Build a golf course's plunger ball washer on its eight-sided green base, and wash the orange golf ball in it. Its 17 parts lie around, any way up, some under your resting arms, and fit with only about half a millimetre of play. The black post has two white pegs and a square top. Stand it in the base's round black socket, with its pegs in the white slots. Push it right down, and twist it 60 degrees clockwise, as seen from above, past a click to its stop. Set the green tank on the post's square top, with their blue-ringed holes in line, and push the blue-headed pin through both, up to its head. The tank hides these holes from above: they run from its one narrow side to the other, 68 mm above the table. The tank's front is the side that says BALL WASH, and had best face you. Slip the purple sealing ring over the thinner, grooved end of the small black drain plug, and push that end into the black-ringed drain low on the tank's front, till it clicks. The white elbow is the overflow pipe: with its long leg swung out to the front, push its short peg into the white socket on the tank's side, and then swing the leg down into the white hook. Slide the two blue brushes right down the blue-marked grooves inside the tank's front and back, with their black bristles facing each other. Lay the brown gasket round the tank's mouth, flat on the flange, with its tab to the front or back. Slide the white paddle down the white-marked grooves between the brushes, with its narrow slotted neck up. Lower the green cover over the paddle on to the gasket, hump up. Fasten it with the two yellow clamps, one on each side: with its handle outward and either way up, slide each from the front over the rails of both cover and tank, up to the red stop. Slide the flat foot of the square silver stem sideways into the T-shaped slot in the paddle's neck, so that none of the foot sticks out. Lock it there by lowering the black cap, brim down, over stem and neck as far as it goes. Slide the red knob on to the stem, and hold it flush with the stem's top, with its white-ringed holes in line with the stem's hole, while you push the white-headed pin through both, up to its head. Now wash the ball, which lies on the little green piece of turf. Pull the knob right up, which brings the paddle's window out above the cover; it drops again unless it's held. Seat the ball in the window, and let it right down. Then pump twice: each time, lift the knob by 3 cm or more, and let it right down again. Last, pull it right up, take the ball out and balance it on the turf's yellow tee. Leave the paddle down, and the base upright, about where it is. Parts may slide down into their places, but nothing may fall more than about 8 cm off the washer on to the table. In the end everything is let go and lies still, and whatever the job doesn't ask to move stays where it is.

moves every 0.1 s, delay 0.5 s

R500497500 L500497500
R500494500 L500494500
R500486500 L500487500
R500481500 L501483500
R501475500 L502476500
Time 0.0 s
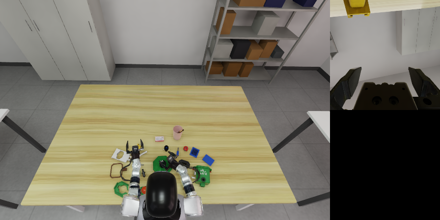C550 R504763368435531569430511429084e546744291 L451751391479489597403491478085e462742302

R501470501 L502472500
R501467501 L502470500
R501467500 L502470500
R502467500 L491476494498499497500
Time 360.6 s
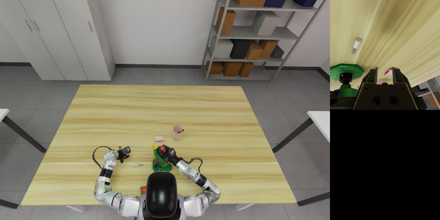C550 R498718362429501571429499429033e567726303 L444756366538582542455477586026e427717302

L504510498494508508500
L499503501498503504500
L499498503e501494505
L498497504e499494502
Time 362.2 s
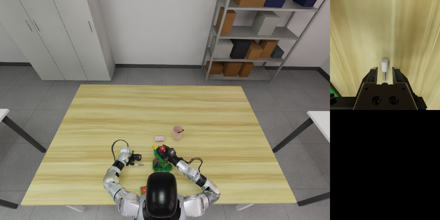C550 R498718362429501571429499429033e567726303 L452771358517599502499498600026e435717314

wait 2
L501506500
L501511500
L501514500
L500514498
L501513497
L500510496
L499510496
L499510497
L499511497
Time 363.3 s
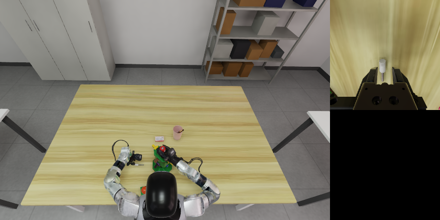C550 R498718362429501571429499429033e567726303 L453773359518598503498497600026e436718314

L500511497
L499508496499500502475
L499506496499500502475
L498505496499500502487
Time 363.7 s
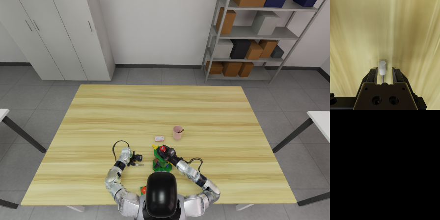C550 R498718362429501571429499429033e567726303 L453776359518598503498497600026e437719314

L498505496499501501488
L498505496499501501488
L498505496
L498504496
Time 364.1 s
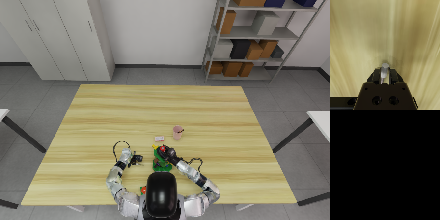C550 R498718362429501571429499429033e567726303 L453778359518598503498497600013e438720315

L498504497
L498504497
L498504497
L499504497
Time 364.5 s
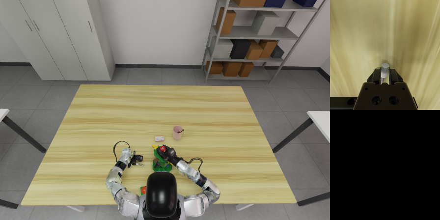C550 R498718362429501571429499429033e567726303 L453778359518598503498497600013e438720314

L499503497
L499503497
L499501497
L499498497
L499491497
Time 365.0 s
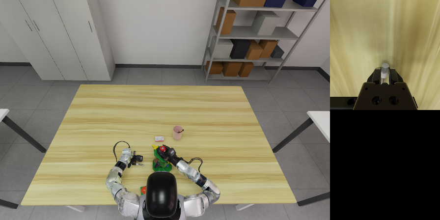C550 R498718362429501571429499429033e567726303 L453778359518598503498497600013e438720314

L499484498
L500476503
L501471507503501498490
L499468522510503495490
L497467534516505492490
L502460546522509488490
L505453552526511486490
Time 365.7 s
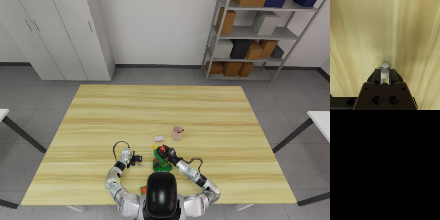C550 R498718362429501571429499429033e567726303 L452776357516599502498499600013e436719314

L517448550528513484490
L526448546528514484490
L538449538527515484490
L544448533526516484490
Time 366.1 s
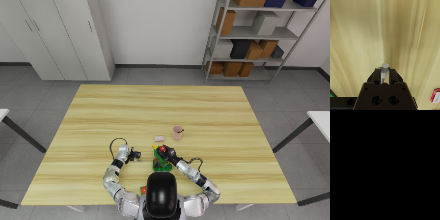C550 R498718362429501571429499429033e567726303 L451767364520597512502488599013e435715315

L552449523525518484490
L556449517526520484490
L556450504528521483490
L556449495530523483490
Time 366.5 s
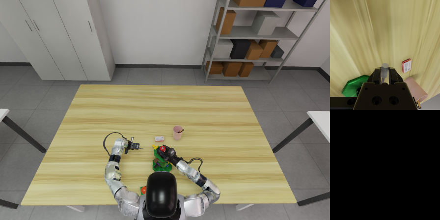C550 R498718362429501571429499429033e567726303 L456752381538585536512457590013e438711319

L543451478533522484490
L530453466534521486490
L519462463529517490490
L513466468524513493490
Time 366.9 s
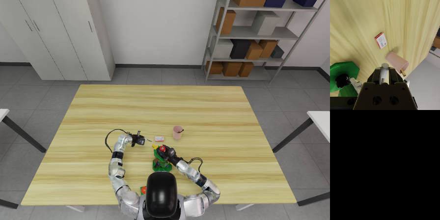C550 R498718362429501571429499429033e567726303 L472738388559565547519432570013e441710322

L507475478516508496490
L503480484511505497490
L503484492507503498490
L501488496504502498490
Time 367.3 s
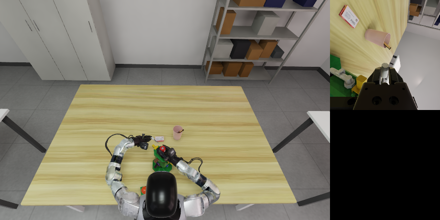C550 R498718362429501571429499429033e567726303 L484727382579537549519410538013e437714317

L501490499503501498490
L500491500
L500491501
L500492501
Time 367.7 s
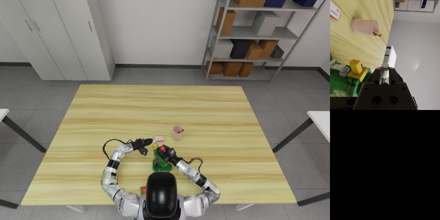C550 R498718362429501571429499429033e567726303 L486721374584527547519404521013e433715312

L500493500
L501494500
L501496500
L501497500
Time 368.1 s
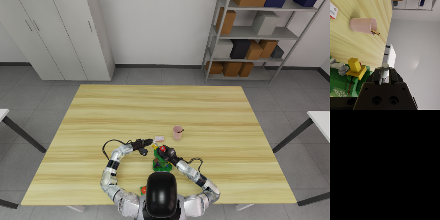C550 R498718362429501571429499429033e567726303 L486720374585526546518404520013e432715312

hold
hold
hold
hold
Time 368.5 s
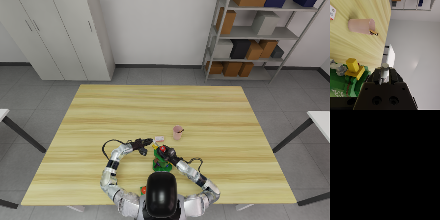C550 R498718362429501571429499429033e567726303 L486719374585525547518403518013e432715312

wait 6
L500500500500497500490
L500501500500493501490
L499502500500490501490
L498503500500489501490
L500502499501493501490
L501501498501496501490
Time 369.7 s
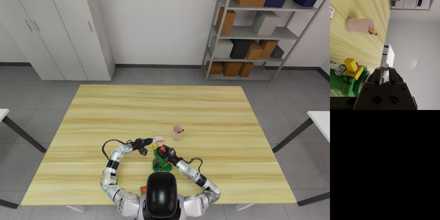C550 R498718362429501571429499429033e567726303 L486719374585524547517403518013e432715311

hold
L499503500
L499503499
L499504498
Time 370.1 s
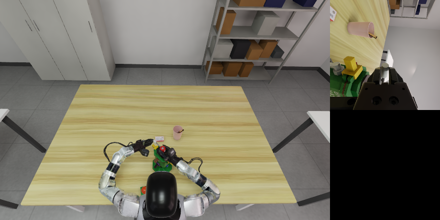C550 R498718362429501571429499429033e567726303 L487719373581524554515403520013e431716308

L500504498
L500504498
L501504497
L502504496
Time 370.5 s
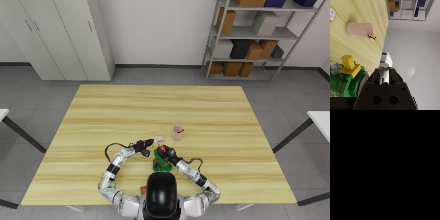C550 R498718362429501571429499429033e567726303 L488718372580523556514403519013e430717308

L504504494
L506504492
L508504491
L510504489500503502490
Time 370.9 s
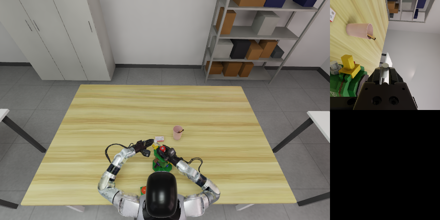C550 R498718362429501571429499429033e567726303 L488718372579523557514403520013e430717307

L500500500500500500490
L500500500
hold
hold
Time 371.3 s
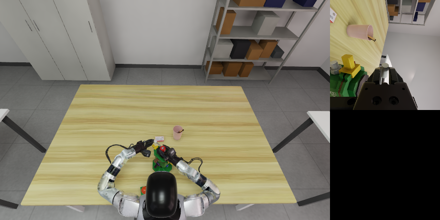C550 R499718362430501571429499430033e567726303 L488718372577523559513403520013e430717307

hold
L499501501
L497501503
L497501503
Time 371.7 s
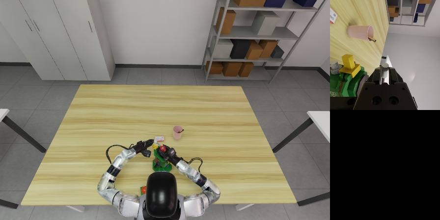C550 R499718362430501571429499430033e567726303 L487718372577523560514403520013e430717306

L496504503500501501490
L496506503500503502490
L497506502500503502490
L498506501
L499505500
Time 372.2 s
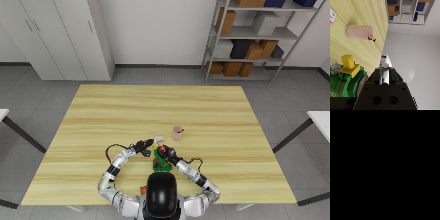C550 R498718362430501571429499430033e567726303 L487718372577523559514403520013e430717307

L499503501
L499503501
L499503501
L499503501
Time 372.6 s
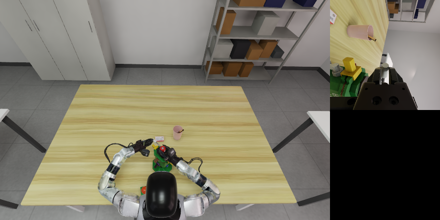C550 R498718362430501571429499430033e567726303 L486718373579523557515403519012e430717308

L499502501
hold
hold
hold
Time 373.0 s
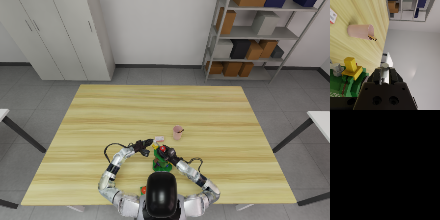C550 R498718362430501571429499430033e567726303 L486719373579523556515403519012e430717308

hold
hold
hold
hold
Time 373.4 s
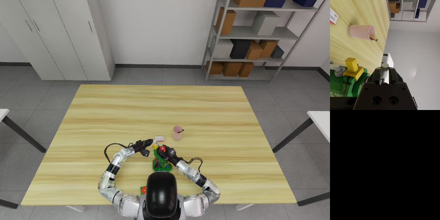C550 R498718362430501571429499430033e567726303 L486719373579524556516403519012e430717308

hold
L502500498
L504499496
L504499496
L501500498
L501501498
L502501496
L503501495
L504501495
L506501493
L508501491
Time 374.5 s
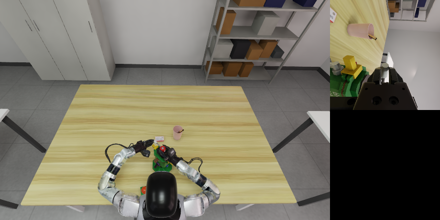C550 R498718362430501571429499430033e567726303 L488719372579524556516403519012e430717307

L509501489
L511500487500503501490
L500500500500500500490
L500500500500500500490
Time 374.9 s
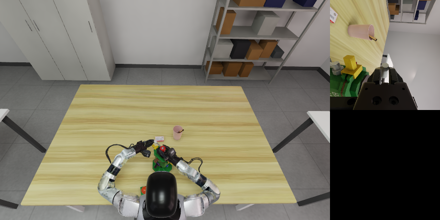C550 R498718362430501571429499430033e567726303 L488719372578524558515403520012e430717307

hold
hold
hold
L499500501
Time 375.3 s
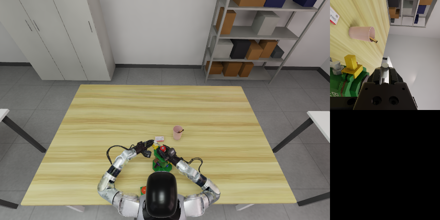C550 R499719362430501571429499430033e567726303 L488719372575524561515403520012e430718306

L496500503
L497500503
L496499503500503500490
L496498502500506500490
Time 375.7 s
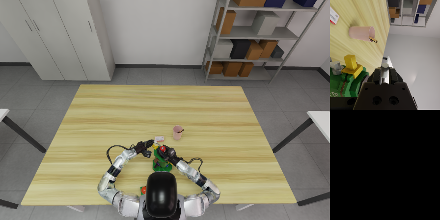C550 R498718362430501571429499430033e567726303 L488719372576524561515403520012e430718306

L497499501500505499490
hold
hold
hold
hold
